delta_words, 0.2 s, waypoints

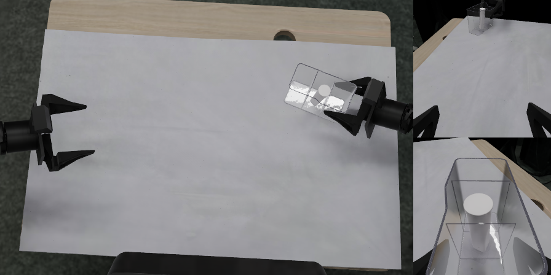R 269 1200 382, -86 34 37, 39 0 92, 62. L -234 1110 293, 92 34 19, 21 0 -98, 89. Camera 1272, 0 97 24, 100 0 0

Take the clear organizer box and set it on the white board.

R right 2 down 9 away 1 tipaway 0 close 7 L right 0 open 1
